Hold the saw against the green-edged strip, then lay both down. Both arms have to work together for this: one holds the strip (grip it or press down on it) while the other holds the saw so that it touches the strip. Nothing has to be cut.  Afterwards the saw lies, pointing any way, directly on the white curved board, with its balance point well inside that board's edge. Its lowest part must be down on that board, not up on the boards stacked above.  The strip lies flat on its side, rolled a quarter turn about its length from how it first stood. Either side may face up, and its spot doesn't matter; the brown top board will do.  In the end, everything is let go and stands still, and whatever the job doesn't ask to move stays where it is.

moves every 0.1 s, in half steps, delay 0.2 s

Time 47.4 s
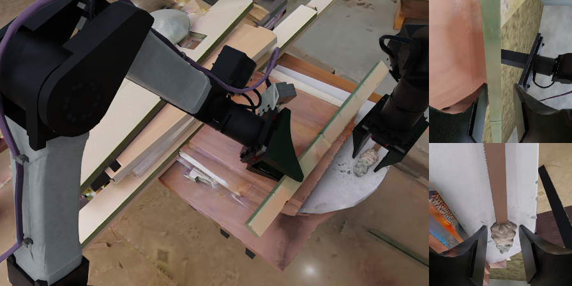C554 R568644344499600507571506430041 L530631328584545471536412469033

R503444523514500497500 L464492517509496512500
R503414518514502497500 L454484519511496511500
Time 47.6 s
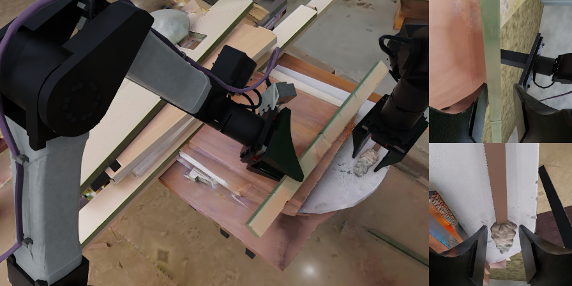C554 R568644344499600507571505430041 L530631328584545471536412469033

R503414518514502497500 L457484515508496510500
R502392521516500496508 L459472510511498511506
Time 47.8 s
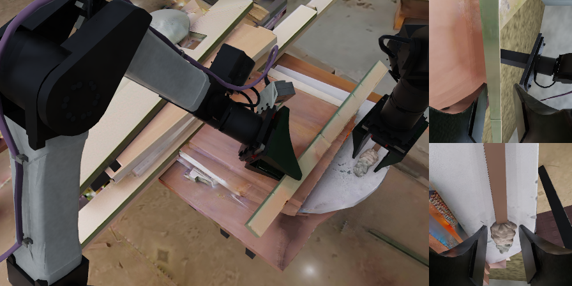C554 R568644344499600506571505430041 L529631329584546472537413468033

R503382518516500496508 L461460505511500511506
R501392513514500497505 L465458503511500511500
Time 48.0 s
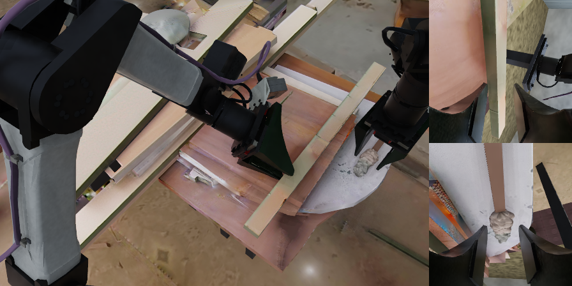C554 R568640344499600506571505430043 L526631331584548474539414467035

R501390508514500497512 L459432506517500517513
R501390502511500496511 L457402506523502519513
